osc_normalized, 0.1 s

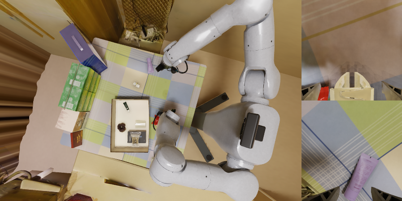R 390 -251 194, 17 -1 -99, 59 80 10, 26. L 275 55 40, 0 -1 -100, -95 32 0, 53. Camera 384 30 1134, 2 -6 -100, -96 -28 0

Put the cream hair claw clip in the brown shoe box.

[0.000, 0.000, 0.000, 0.000, 0.000, 0.000, 0.34, -0.002, 0.006, 0.000, 0.010, 0.000, 0.000, 0.68]
